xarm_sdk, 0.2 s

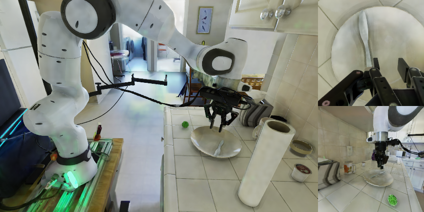R 592 49 101, -7 -9 -99, -77 64 0, 35. Camera 341 -504 490, 1 89 -46, 100 -1 1
arm.set_servo_cartesian([591.9, 49.2, 100.7, -179.7, -6.7, -129.6])
arm.set_gripper_position(341)

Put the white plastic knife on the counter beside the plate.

arm.set_servo_cartesian([611.7, 36.8, 94.2, -180.2, -7.6, -126.1])
arm.set_gripper_position(339)
